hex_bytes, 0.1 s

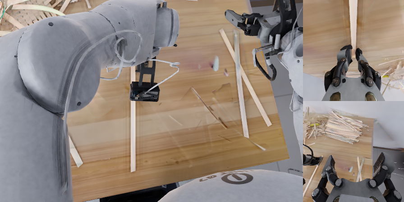R 345 653 343, -27 56 78, 95 1 33, 120. L 103 837 252, 0 100 0, -100 0 -1, 10. Camera 857, 18 97 17, 98 -18 0

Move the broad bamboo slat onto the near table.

8008008008008008000007F67F6821800800800FFF
